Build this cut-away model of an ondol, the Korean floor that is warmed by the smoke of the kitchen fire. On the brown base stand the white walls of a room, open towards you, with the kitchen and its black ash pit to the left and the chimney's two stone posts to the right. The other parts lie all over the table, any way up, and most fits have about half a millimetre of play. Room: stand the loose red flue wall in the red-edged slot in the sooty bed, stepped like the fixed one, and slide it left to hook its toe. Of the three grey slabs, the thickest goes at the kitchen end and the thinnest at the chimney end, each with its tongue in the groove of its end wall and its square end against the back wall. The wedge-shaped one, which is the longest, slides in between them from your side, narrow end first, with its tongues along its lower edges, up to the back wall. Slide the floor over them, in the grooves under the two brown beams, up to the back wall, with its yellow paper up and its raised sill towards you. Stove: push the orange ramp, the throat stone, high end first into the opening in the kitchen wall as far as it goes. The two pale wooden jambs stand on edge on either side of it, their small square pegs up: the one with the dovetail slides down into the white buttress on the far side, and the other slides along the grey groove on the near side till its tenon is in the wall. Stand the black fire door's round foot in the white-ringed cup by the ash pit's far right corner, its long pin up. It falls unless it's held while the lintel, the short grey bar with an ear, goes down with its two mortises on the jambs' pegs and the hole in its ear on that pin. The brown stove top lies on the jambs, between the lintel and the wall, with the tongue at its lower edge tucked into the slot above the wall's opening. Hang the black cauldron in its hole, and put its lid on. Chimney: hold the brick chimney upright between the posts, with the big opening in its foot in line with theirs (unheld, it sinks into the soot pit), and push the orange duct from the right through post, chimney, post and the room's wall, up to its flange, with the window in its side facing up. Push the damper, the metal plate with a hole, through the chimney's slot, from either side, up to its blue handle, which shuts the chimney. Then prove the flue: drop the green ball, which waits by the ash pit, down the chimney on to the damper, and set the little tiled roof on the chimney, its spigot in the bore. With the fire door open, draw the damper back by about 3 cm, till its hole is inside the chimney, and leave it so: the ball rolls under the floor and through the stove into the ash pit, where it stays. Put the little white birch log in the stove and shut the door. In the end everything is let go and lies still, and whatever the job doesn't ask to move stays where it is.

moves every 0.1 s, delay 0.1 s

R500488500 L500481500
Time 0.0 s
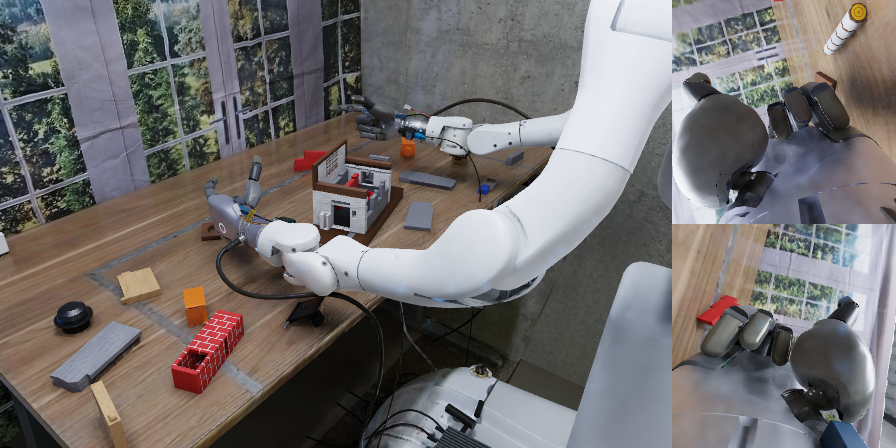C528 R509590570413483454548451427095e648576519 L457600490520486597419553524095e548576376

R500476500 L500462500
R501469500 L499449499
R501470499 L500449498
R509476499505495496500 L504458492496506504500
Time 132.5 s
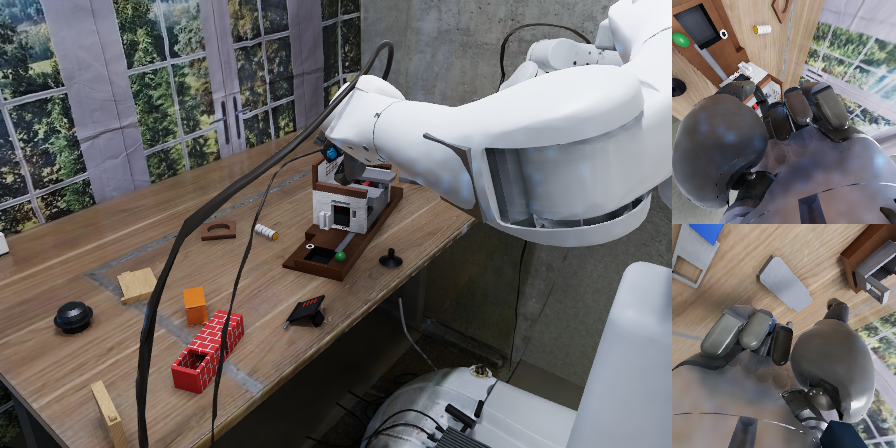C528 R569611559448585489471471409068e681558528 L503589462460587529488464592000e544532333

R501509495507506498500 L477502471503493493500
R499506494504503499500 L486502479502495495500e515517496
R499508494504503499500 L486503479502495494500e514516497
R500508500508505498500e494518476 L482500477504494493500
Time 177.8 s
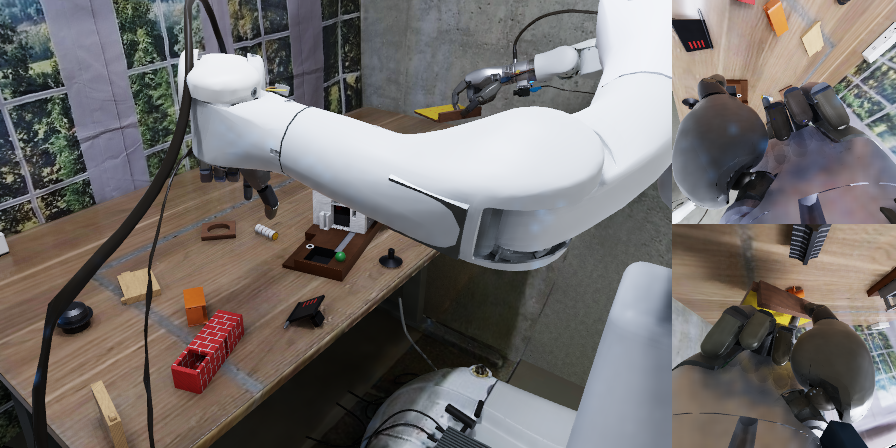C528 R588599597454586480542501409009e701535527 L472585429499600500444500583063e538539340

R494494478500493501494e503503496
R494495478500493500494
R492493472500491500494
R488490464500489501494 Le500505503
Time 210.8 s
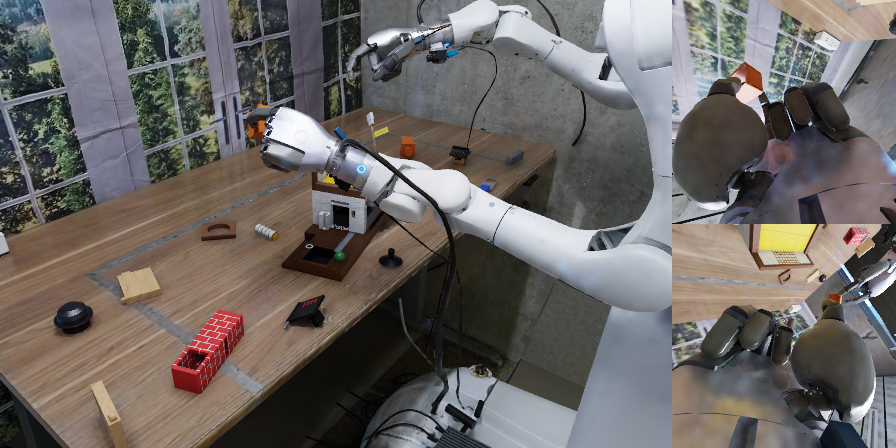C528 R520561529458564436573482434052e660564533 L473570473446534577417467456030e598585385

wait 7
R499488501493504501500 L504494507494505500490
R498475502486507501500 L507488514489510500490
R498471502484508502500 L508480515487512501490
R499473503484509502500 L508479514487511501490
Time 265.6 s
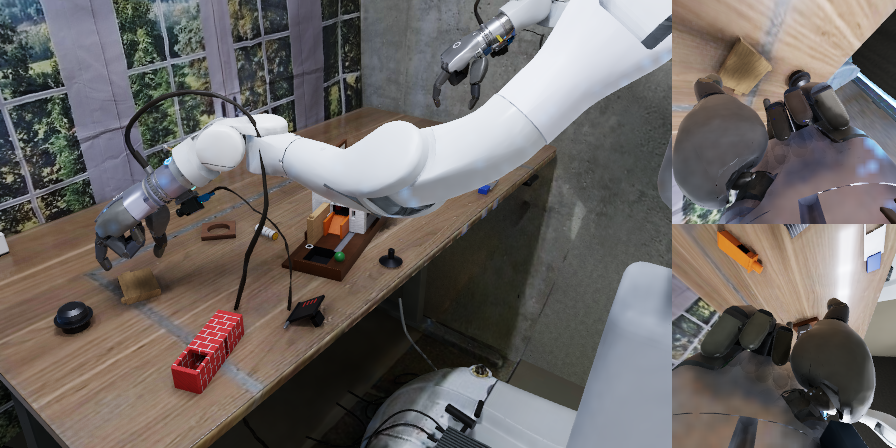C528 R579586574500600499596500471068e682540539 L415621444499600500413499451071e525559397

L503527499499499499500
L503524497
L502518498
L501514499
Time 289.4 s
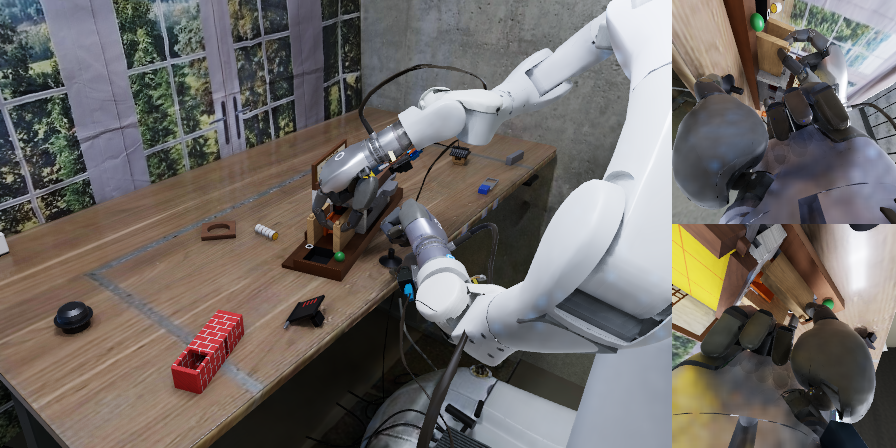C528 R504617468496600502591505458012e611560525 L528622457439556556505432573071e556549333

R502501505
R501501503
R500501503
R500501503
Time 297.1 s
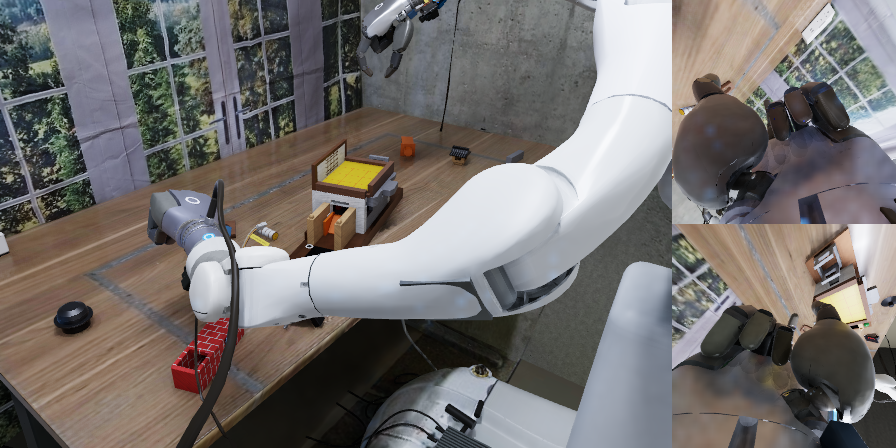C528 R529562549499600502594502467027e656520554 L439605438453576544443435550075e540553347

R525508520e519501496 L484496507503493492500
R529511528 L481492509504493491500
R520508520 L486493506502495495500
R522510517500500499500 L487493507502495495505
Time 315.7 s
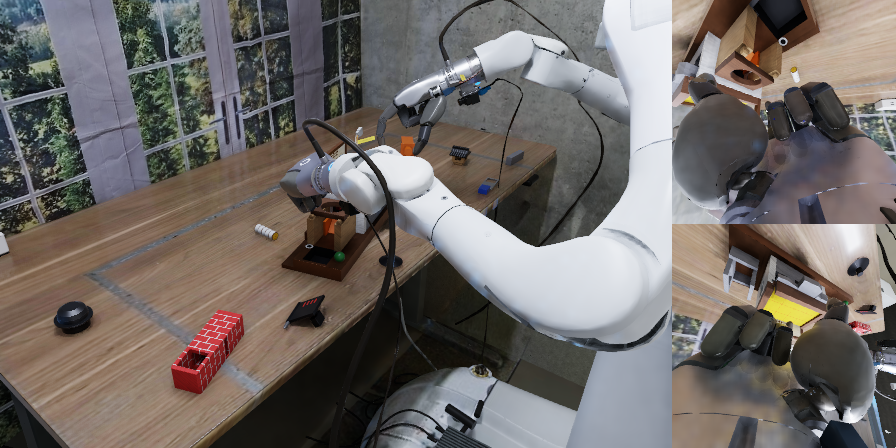C528 R539590508482595475579499439066e672570520 L500605475518587546408497540083e562567345

R524500520501509498505 L499489490498508506500
R529501524500511497500 L495487487497509507500
R519501515500507498500 L496493490497505504500
R518501516500507498500 L496496489497504504500
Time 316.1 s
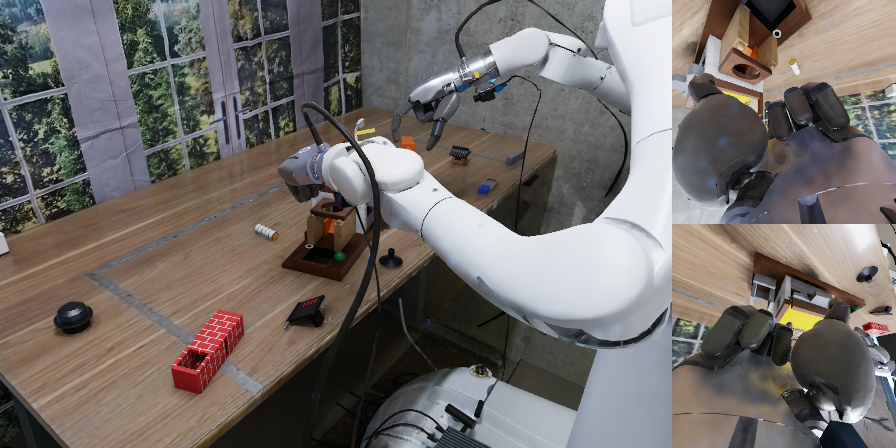C528 R548591515481596477571497429070e680568518 L500600471516590542414492550083e559562342

R523501521500509498500 L499497487497507506500
R528502526501511497500 L498496485497509507500
R519502515501507498500e515491498 L497498489498505504500
R519502514500507498506 L497499488498505504496
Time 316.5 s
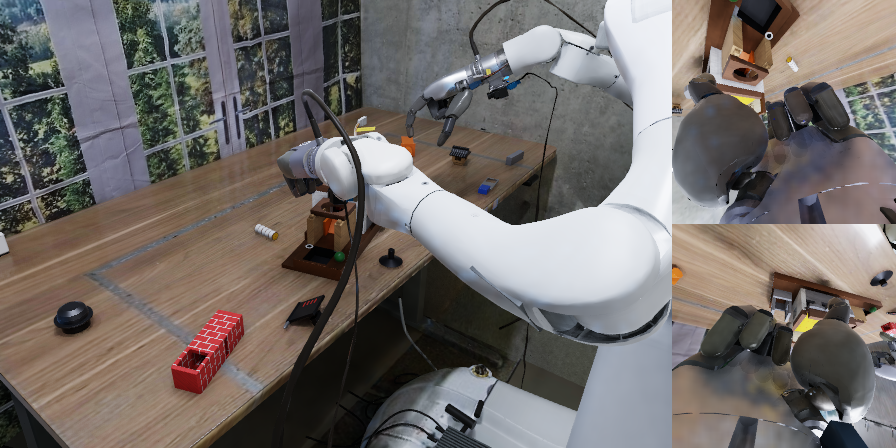C528 R556591524481596480561496421070e687566515 L500598467512592537420487559083e557558339

R524502519500509498506 L499500485497508505500
R528503525500511497500 L498500482496509507500
R518502515500507498500 L497500488498505504500
R517502515500507498500 L498501488498505504493
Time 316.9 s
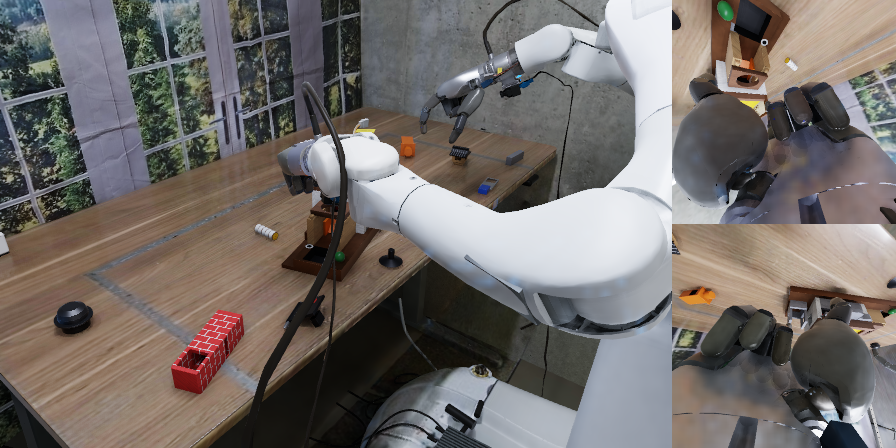C528 R565592531482597483551494414075e693564512 L500598463509594532428484568082e555553336

R523502520500509498500 L499502484497507506493
R528503525500511498500 L498502481497508507500
R518502515500507498500 L498502487498505504500
R518503515500507498506 L498503487497505504493
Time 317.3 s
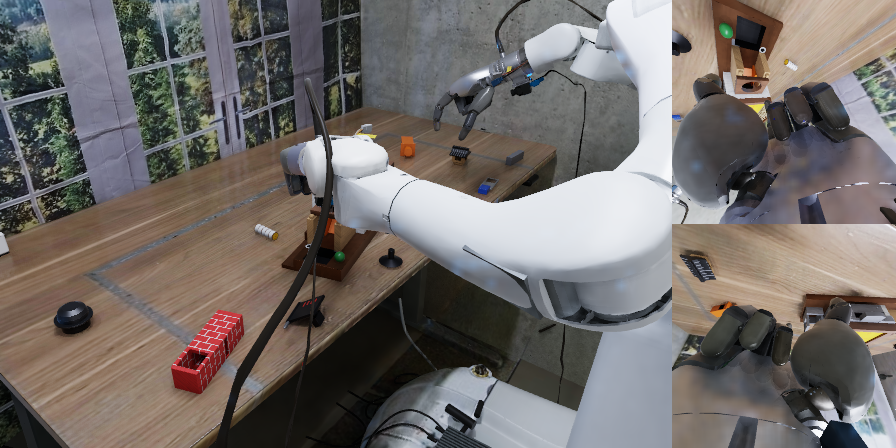C528 R573593539482597485540493408075e697562509 L501599457505596529436481575075e553549334

R522503519500509498506 L500504484497508506493
R527504525500511498500 L499504481497509507500
R517503515500507499500 L498503487498505504500
R518504516500507498500 L498503487498505504492
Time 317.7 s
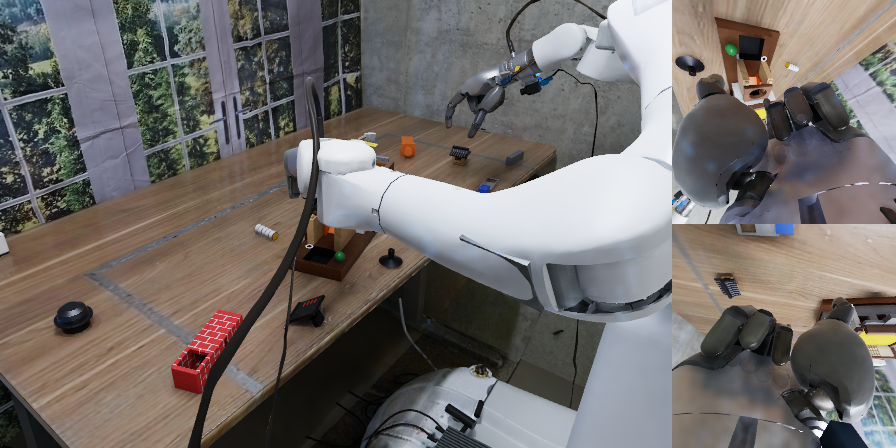C528 R581594546483598487529493404081e701561506 L501600452500597525446479582068e552545333

R523505520500509498500 L500504484497507506492
R528506525500512497500 L499504480496508507500
R518504516500507498500 L499502487498505504500
R517504515500507498505 L499503487498505504492
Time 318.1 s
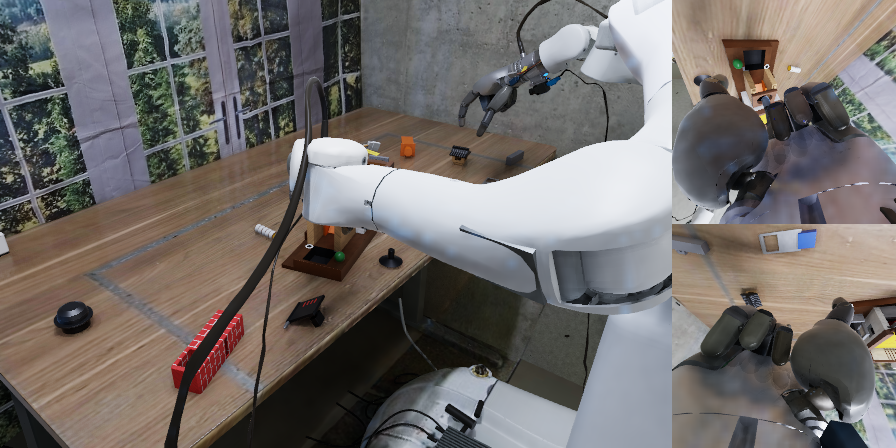C528 R590596554484598490516492402081e703560503 L501601447495598521457479588060e552542332

R522505520500509498505 L500505484497508505492
R527507524500512498500 L500505481497509506500
R517505515500508498500 L498503488498505504500
R517506515499507498500 L499503488498505504493
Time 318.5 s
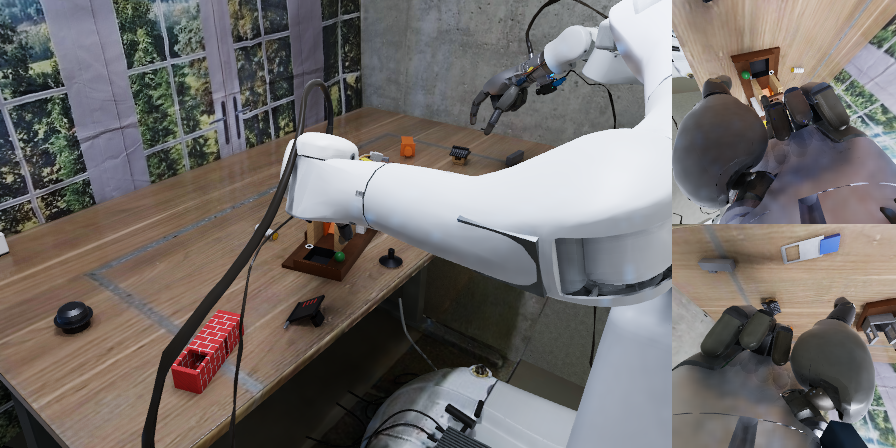C528 R598598562485599492503493400085e704560502 L502603441490598519468479592052e551540331

R521507520500509498500 L500505484498508506493
R527508525500512498500 L500506482497509506500
R517506514499507498500 L499503488498505504500
R516506515500508498505 L499502489498505504494
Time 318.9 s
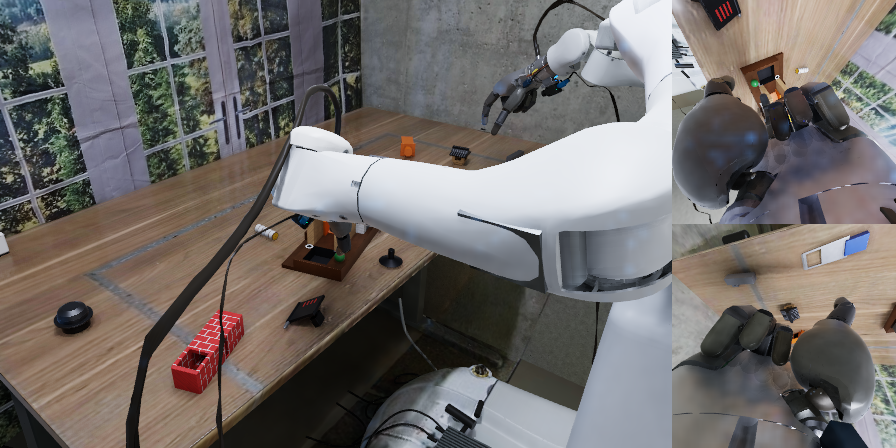C528 R606601569487599493491492401085e704560501 L502605436484597516480480596045e551539331

R521507521501510498505 L501505485497507506494
R524510523500512498500 L501507483497509506500
R525511524500513497500 L501506484497509506500
R524511524500513497500e489510503 L500507483497509507500
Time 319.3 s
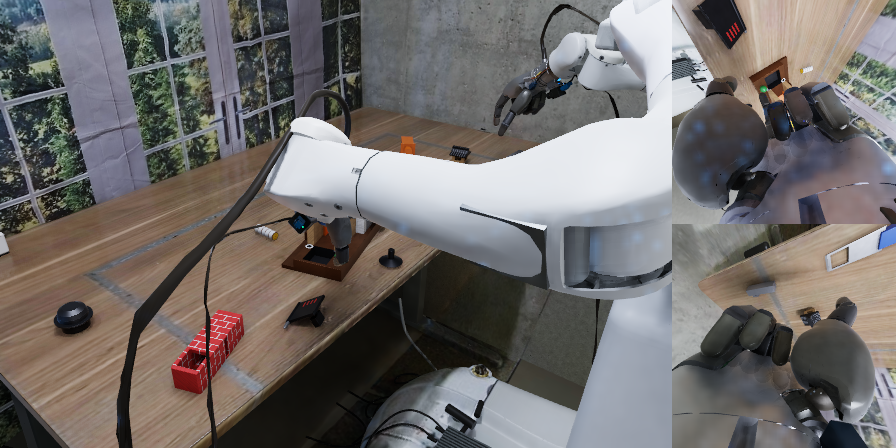C528 R616604578490599496474494404089e703561502 L502608429477596514493484598039e551538331

R520511521500511498500e488513500 L500506485497509507500
R519514520499513498500 L502507486497510506500
R521515522500515497500 L502509485497511507500
R515512518500511498500e484514502 L502508488497509506500
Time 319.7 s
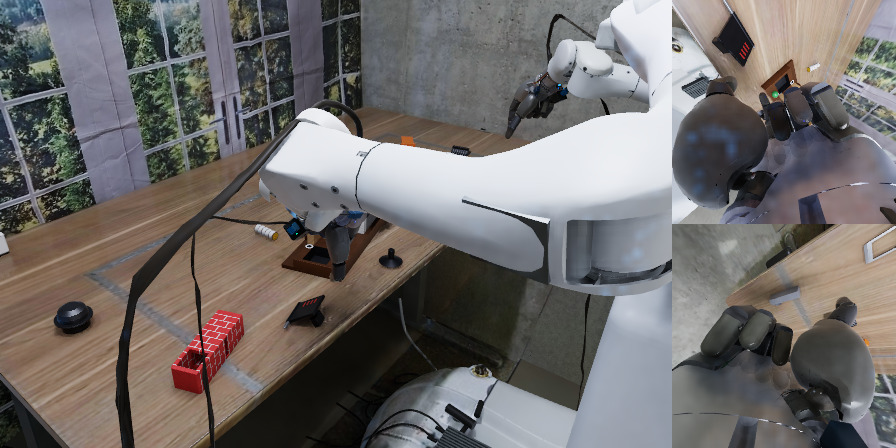C528 R626609587494600498456496410089e698564504 L502611423468594514509488599039e551537330

R511513514500510498500e481519496 L502508490497508506500
R510515512499511499500 L500509492497509506500
R508513511499510499500 L501509493497508505500
R506509508500507499500 L502507495498506503500
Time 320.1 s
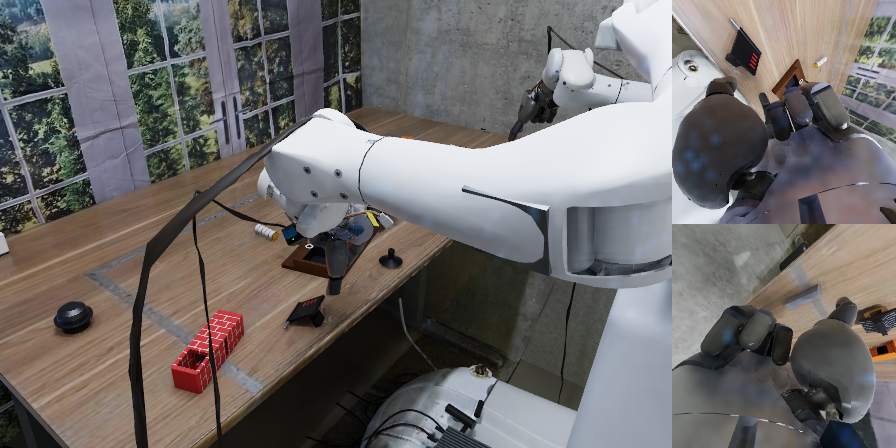C528 R632615592496600499443497418089e692569504 L501614420461591514522494597039e550535330

R502508506500506499500e479519489 L502509496499505503500
R501509504500506499500e475524483 L500510497498505503500
R499511501498506501500 L502510498498504502500
R499507502499505500500 L501508499499504502500e500507502
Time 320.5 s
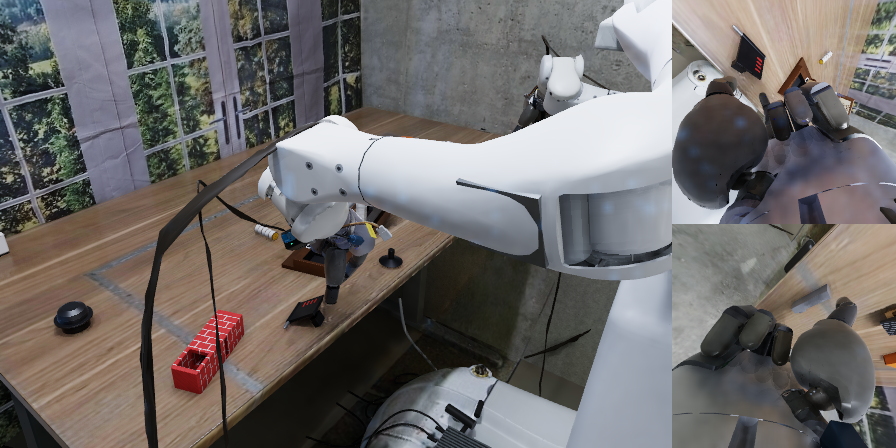C528 R634618594498600499436499423089e685575501 L501618418458589515528498596039e549534330

R500506503500504500500e479515488 L500507499499504502500e501509502
R499508502500504500500e476517483 L500505501500503501500
R500508502499505500500 L500505501500503502500
R499504502499504500500 L500505499
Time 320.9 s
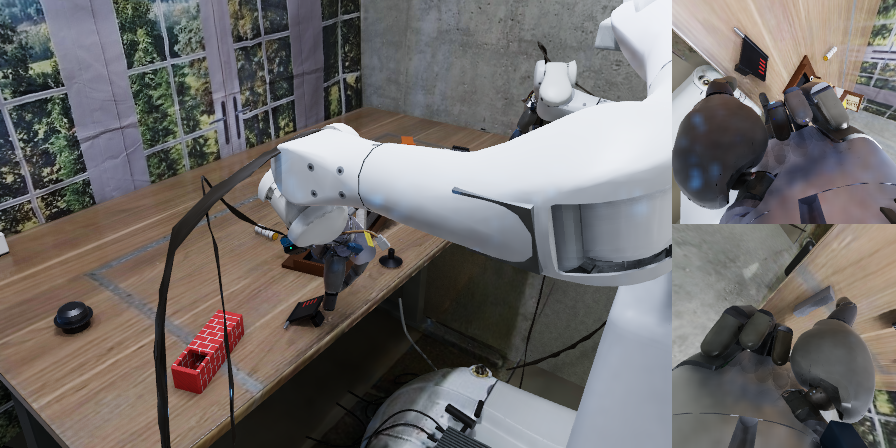C528 R635621595500600500431500427089e679579498 L500620418455588516533500594039e549536330

R498501501e487507492 L502502499
R498500500e491506491 L502501499
R498499501
R499497502
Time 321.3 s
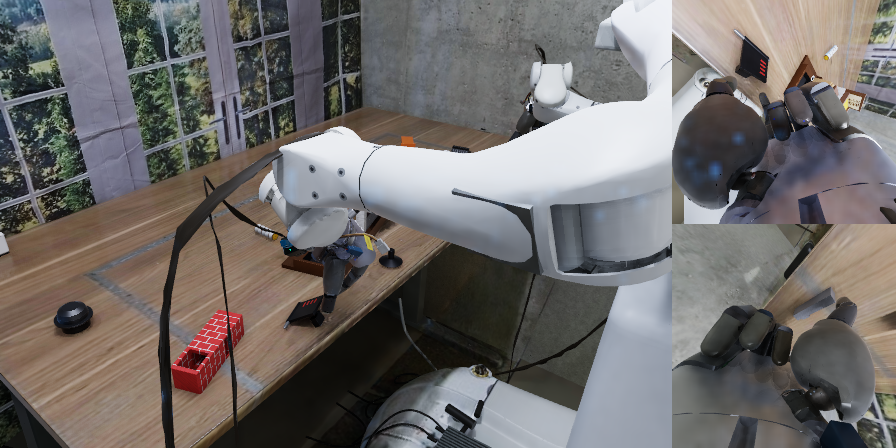C528 R634622595500600499430499428089e675581496 L500621418455588516534500594039e549536330

R498498501
R499499501
R499499501
hold
hold
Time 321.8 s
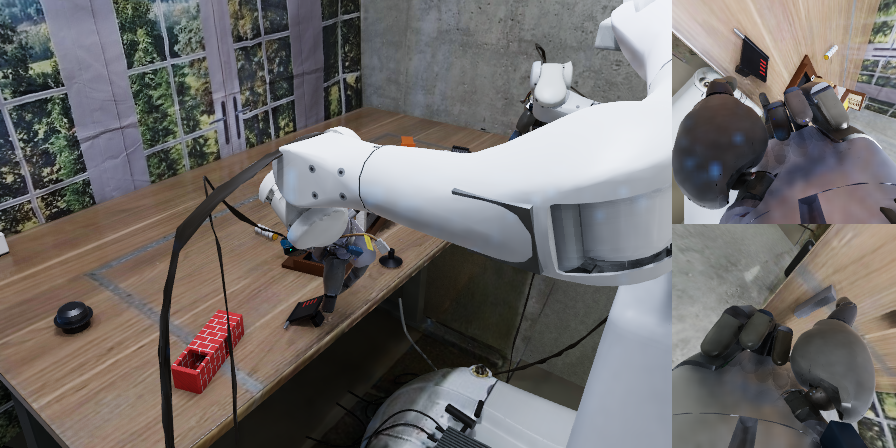C528 R634621595499600499430499428089e675581496 L500621418455588516534500594039e548536331

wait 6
L495511503
L489522505499500500500
L488523505
L489519504
L492514504e496515509
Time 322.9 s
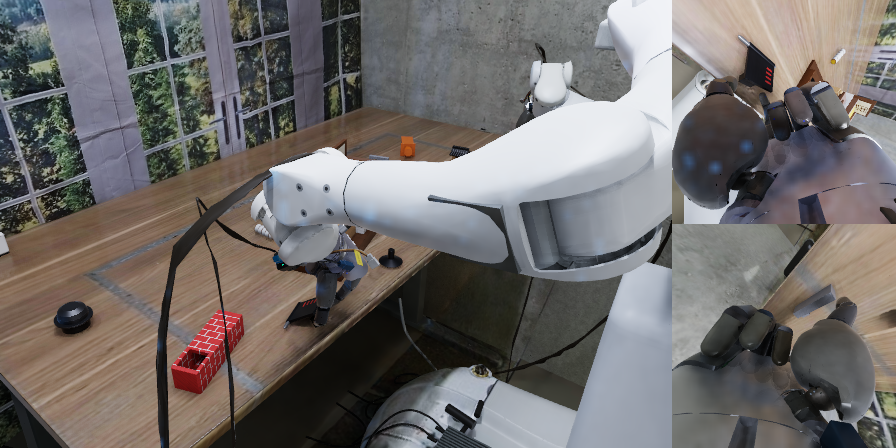C528 R634621595499600499430499428089e675581496 L497629419456588515534501594039e545537334

L493511504e498515508
L496505505501500499469
L498501503501500500469
L499499502501500500490
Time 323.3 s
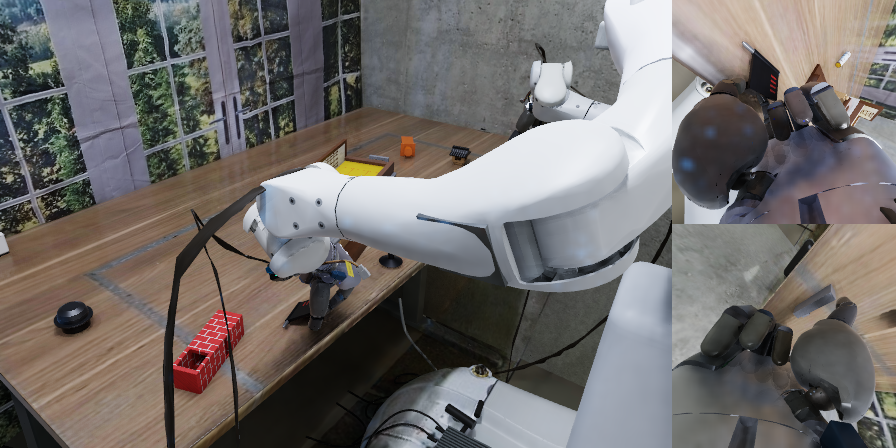C528 R634621595499600499430499428089e675581496 L495632420456589515534501594020e544540336

L500500502500500500490
L499500502500500500490
L499497501
L500494501
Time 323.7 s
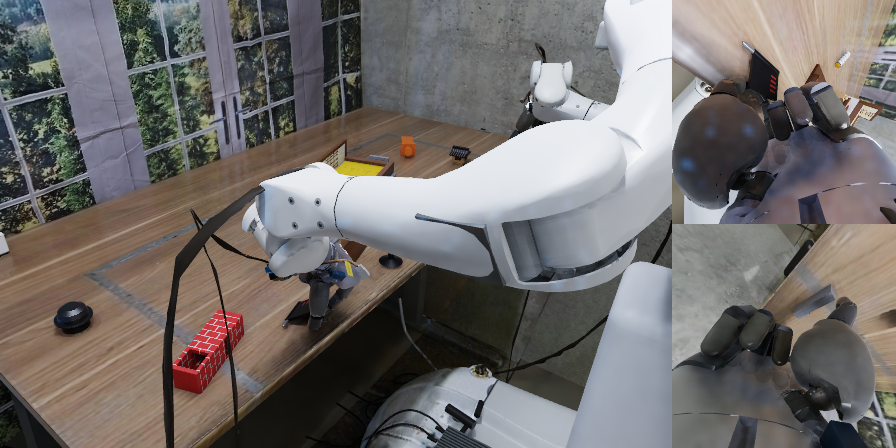C528 R634621595499600499430499428089e675581496 L495632420456589515534501594020e544540336

L501486501
L501480502
L501472501
L501466500e506495494
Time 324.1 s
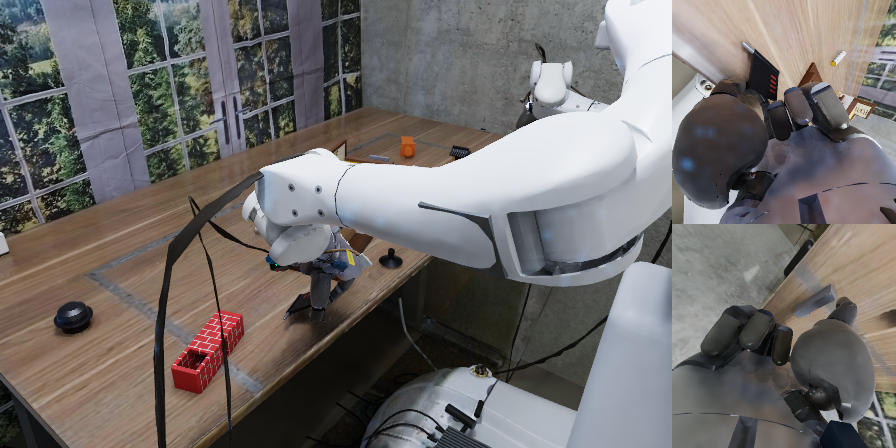C528 R634621595499600499430499428089e675581496 L496625420457589515534501594020e544538335

L500477501e505499496
L498490503
L500498502
hold
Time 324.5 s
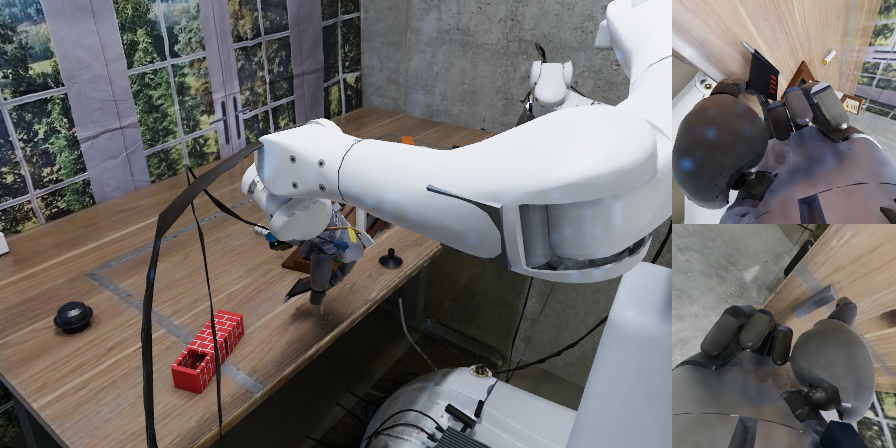C528 R634621595499600499430499428089e675581496 L496620420456589515534501594020e545537334

hold
L500499502
L500499502
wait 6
R498496501501499500500
R496493502502498500500
R498495502e493504492
R500498501e493504492
hold
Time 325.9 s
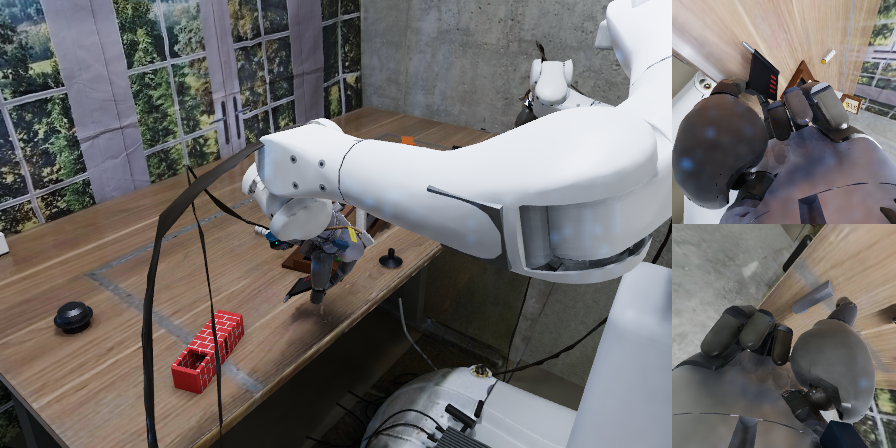C528 R633620595499600500432499427089e674582495 L496620420456589515534501594020e545537334

R501498502
hold
hold
R501511500
R500522500502501499500
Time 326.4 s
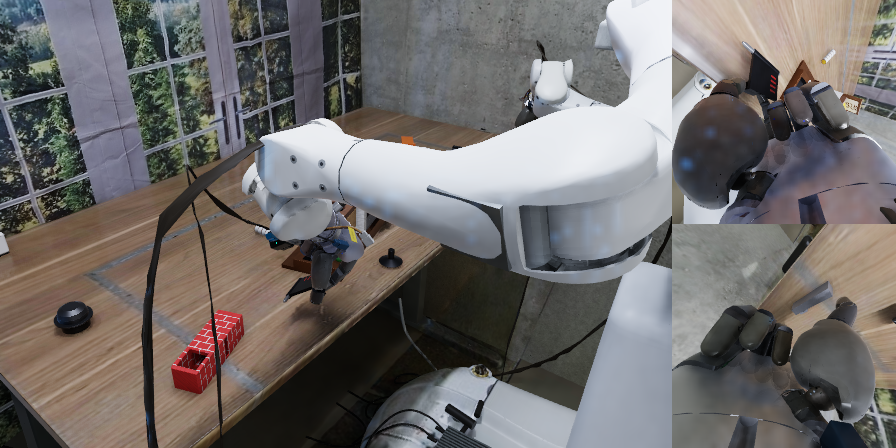C528 R633620596499600502432501427089e672583493 L496620420456589515534501594020e545537334

R501527497e485508479
R500524496e484508478
R500518498
R501514500
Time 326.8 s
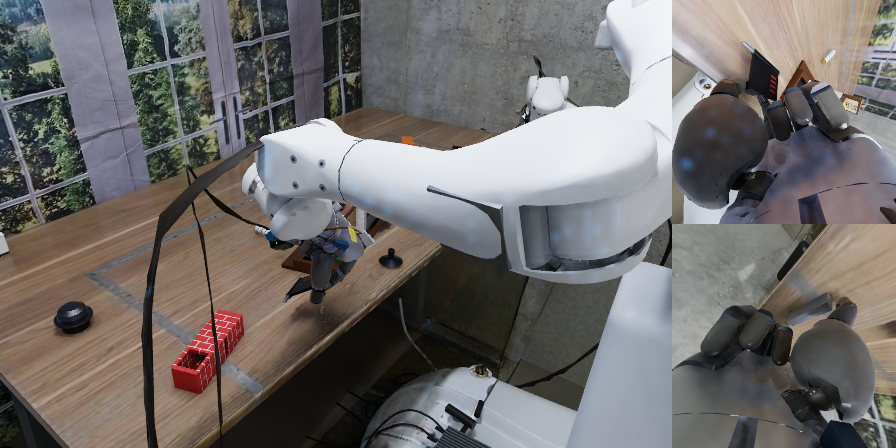C528 R633629595500600502431501427089e669584488 L496620420456589515534501594020e545537334

R501508500500500500468
R501503499500500500468
R501501500500500500488
R501501500500500500488
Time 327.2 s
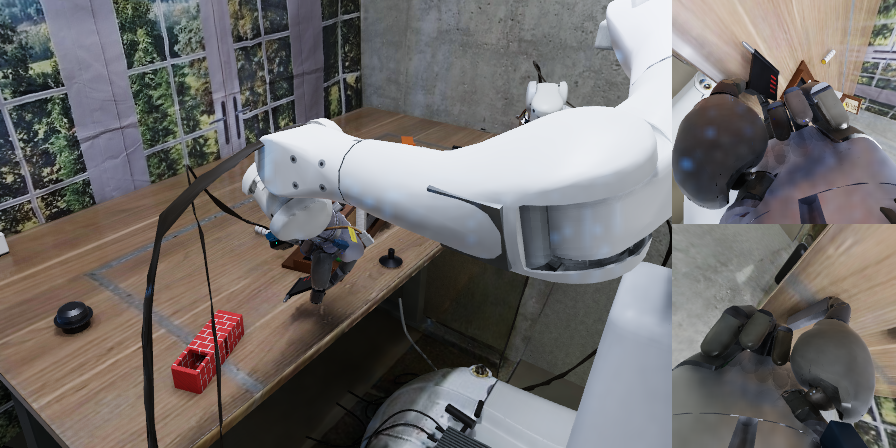C528 R633631596499600502431501428074e668585487 L496620420456589515534501594020e545537334

R501501499500500499488
R501497499
R501495499
R500487501e496501497
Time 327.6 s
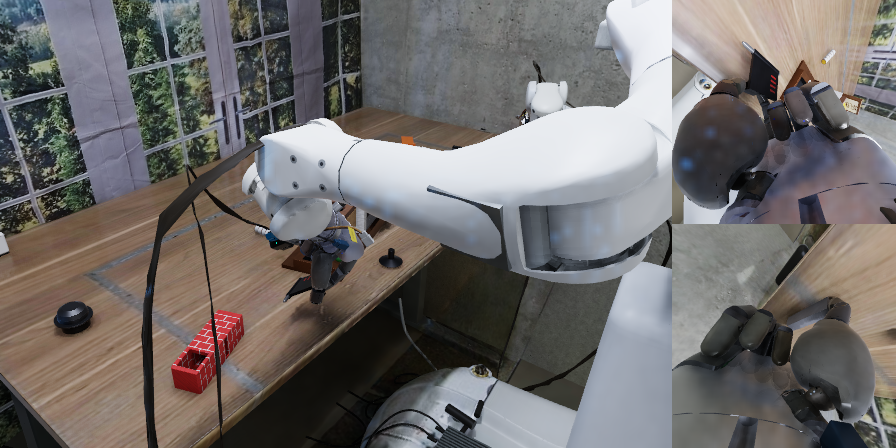C528 R633631595500600502431501428074e668585487 L496620420456589515534501594020e545537334

R501481501e495501497
R500473501
R500467501
R500476503
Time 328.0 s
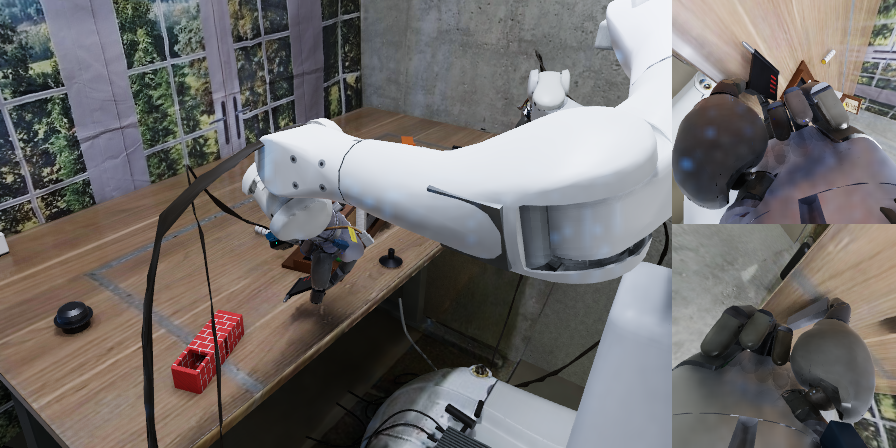C528 R633621594500600501431501428074e666585487 L496620420456589515534501594020e545537334

R500490504e495501498
Re495502496
hold
R501498501
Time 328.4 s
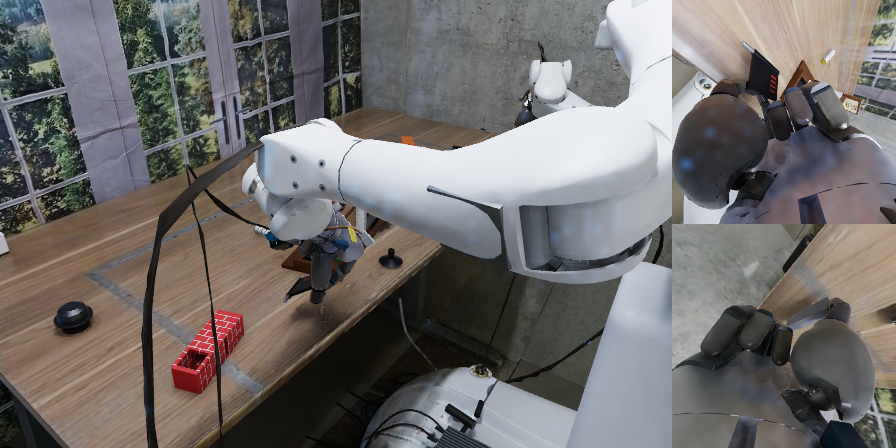C528 R633619595500600502431501427074e666585487 L496620420456589515534501594020e545537334

hold
hold
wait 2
L500493500499494495490
L500487501498488489490
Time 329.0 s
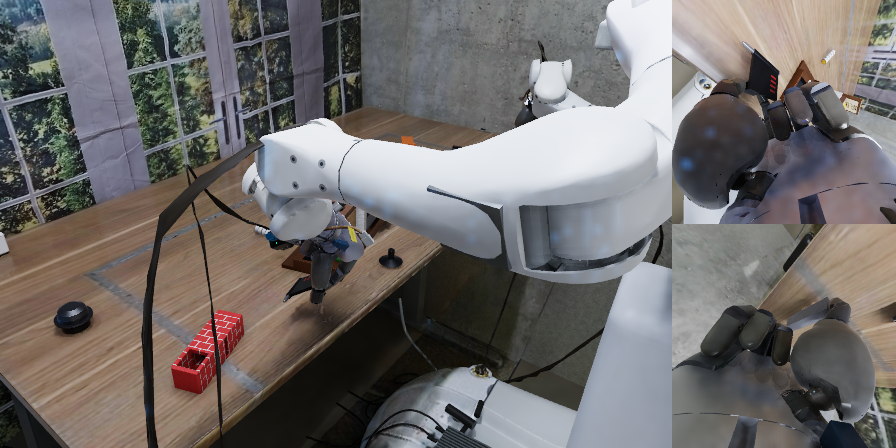C528 R633619595500600502431502428074e665585487 L497619420459590513531500595020e545538335

Re490503491 L495485503498486487490
Re487503489 L493487505498486487490
L494489506497487487490e482489510
L494490507497487487490e481482508
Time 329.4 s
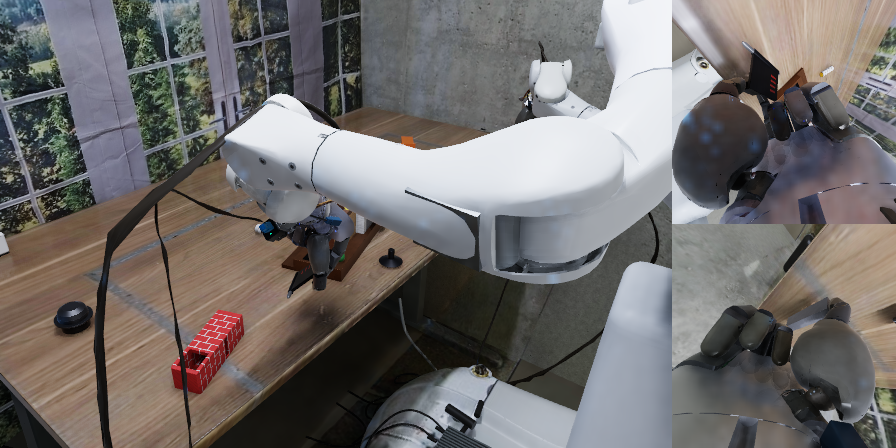C528 R633619595500600502431502427074e662586484 L497613423476597505512498599020e540539338

L492495502495486488490
Re487502491 L494498503496486487490
Re485502489 L495497506497487487490
L494498506496486487490
